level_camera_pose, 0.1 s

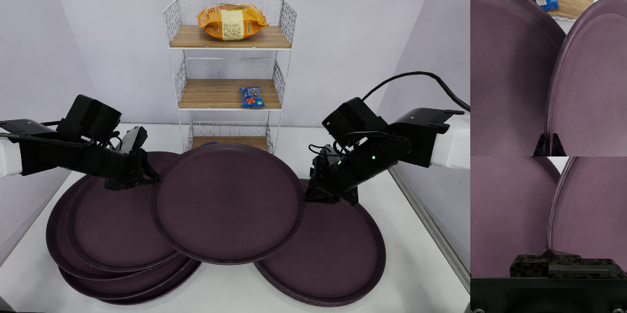R 166 415 337, -42 89 20, -87 -46 21, 4. L -183 409 384, 51 76 40, 85 -51 -12, 6. Camera 589, 1 66 75, 100 -1 0
R542604334458589520413454521004 L454602346551576540585449488006

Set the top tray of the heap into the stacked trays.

R551600333453585523415450514000 L464600346550575543585449489000
